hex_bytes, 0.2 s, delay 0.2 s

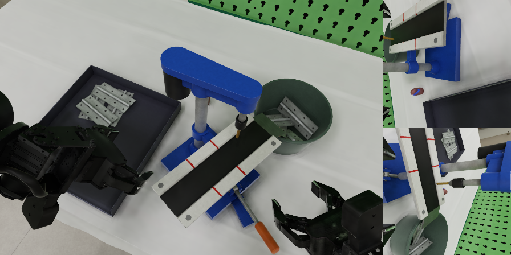R 190 556 187, -35 45 82, 92 0 39, 79. L -106 526 253, 49 76 42, -66 0 75, 104. Camera 772, 0 86 52, 100 0 0

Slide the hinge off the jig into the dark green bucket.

7F08047B38037F9803000800800800800800800000
